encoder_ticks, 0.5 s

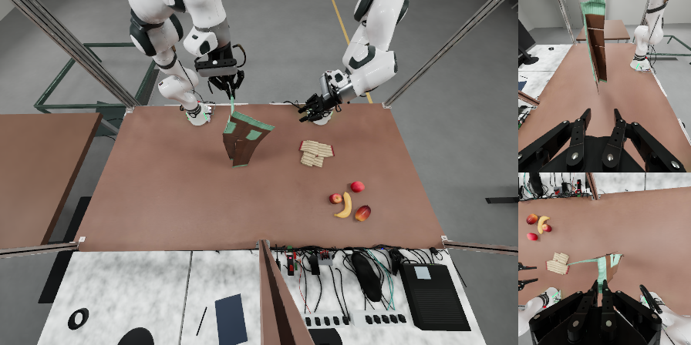R joints 37 5 10 -64 0 75 47, 381 -118 600, 6 8 -100, 2 -100 -8, 11. L joints -25 -33 1 -137 -45 117 82, 357 205 456, 1 -70 -71, -100 -1 0, 51. Camera 877 -12 1040, -35 1 -94, 1 100 0
2467,2105,2163,1324,2052,2903,2582,11,1759,1669,2056,494,1540,3379,2978,51

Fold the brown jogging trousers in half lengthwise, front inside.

2471,2107,2162,1331,2048,2904,2585,0,1759,1669,2056,494,1540,3379,2978,50
